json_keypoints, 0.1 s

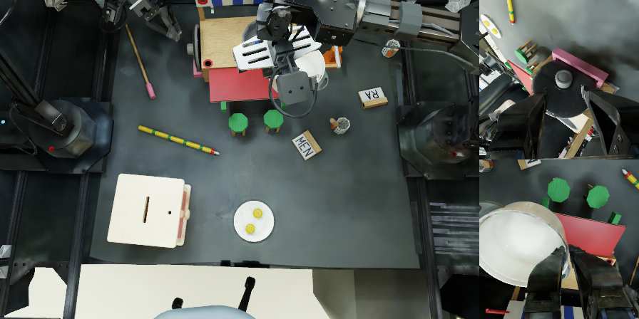R 82 -27 223, 0 -1 -100, -31 95 -2, 4. L 235 196 127, -52 -54 -66, 77 5 -64, 39. Camera -239 26 818, 22 1 -97, 2 -100 -1
{"right": {"points": [81.1, -25.5, 343.0, 85.3, -38.5, 223.2, 78.1, -15.9, 222.8]}, "left": {"points": [297.4, 260.1, 206.4, 257.6, 197.0, 107.9, 212.5, 194.3, 145.3]}}

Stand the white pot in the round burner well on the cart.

{"right": {"points": [115.5, -14.3, 351.4, 120.2, -23.1, 231.4, 112.2, -4.8, 231.4]}, "left": {"points": [297.5, 260.2, 206.4, 257.9, 197.2, 107.6, 212.2, 194.5, 145.5]}}
